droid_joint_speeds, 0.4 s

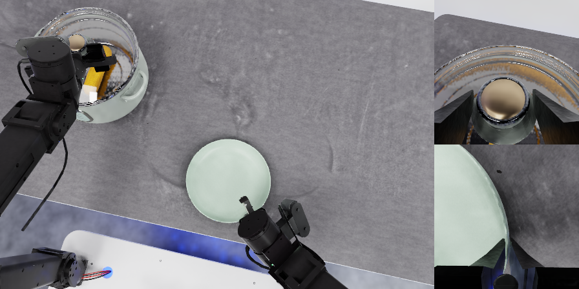R joints 56 83 35 -13 7 103, 194 -59 28, 38 32 -87, -67 -56 -50, 4. L joints 1 89 60 0 -16 -8, 458 365 190, 83 30 -47, 34 -94 -1, 56. Camera 141 3 806, 26 5 -96, 20 -98 0

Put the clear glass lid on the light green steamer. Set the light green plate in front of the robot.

[0.00, 0.00, 0.00, 0.00, 0.00, 0.00, 1.00, 0.00, 0.00, 0.00, -0.01, 0.00, 0.00, 0.83]
